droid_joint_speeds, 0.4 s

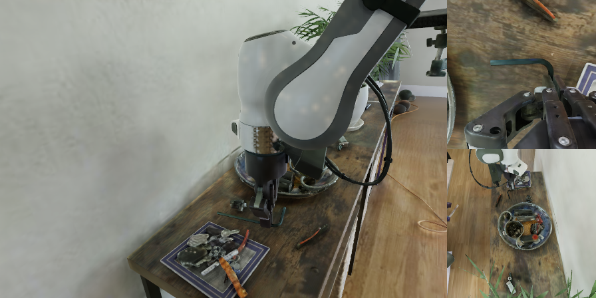R joints 1 26 4 -123 -2 149 -5, 565 45 51, -2 1 -100, -20 98 1, 6. Camera 370 433 421, 54 -72 -43, -82 -57 -7

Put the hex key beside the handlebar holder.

[0.00, 0.13, -0.01, 0.03, -0.02, 0.10, 0.01, 1.00]
